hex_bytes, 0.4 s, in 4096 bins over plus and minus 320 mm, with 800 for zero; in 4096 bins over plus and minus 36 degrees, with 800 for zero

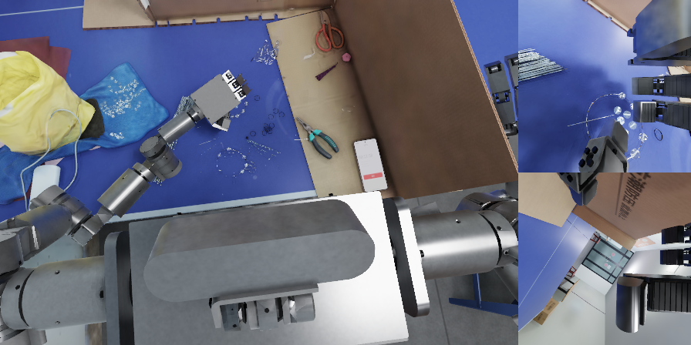R 470 564 259, -12 34 93, 3 94 -34, 104, tips -60 -37 150, -94 -156 147, -68 -175 144, -5 -90 64. L -93 872 384, -7 97 23, 46 -17 87, 20, tips -57 92 118, -57 116 114, -33 139 122, -11 105 32. Camera 910, 0 99 17, 100 0 0

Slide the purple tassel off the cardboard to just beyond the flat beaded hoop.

8027FE7FF8088097FF27680080080080080080080080080080080080080B80E7CA800800800D20800800800800800800800800800800800800
